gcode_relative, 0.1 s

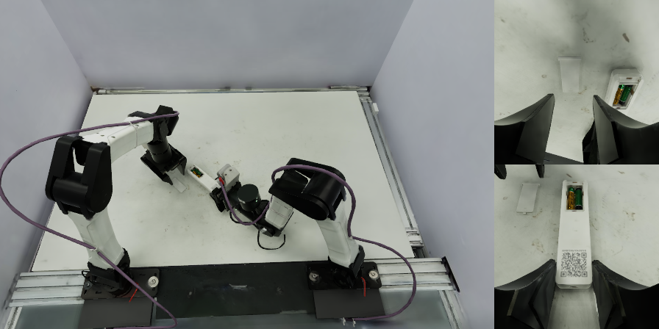R 281 50 18, 68 69 -24, 71 -70 0, 36. L 320 186 50, 9 5 -99, 72 -69 3, 46. Camera -185 -26 867, 55 -2 -83, -4 -100 1

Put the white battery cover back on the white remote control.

T1 G91 G1 X0.0 Y0.0 Z0.0 A0.0 B0.0 C0.0 S0.0
T2 G91 G1 X0.0 Y0.0 Z0.0 A0.0 B0.0 C0.0 S47.7
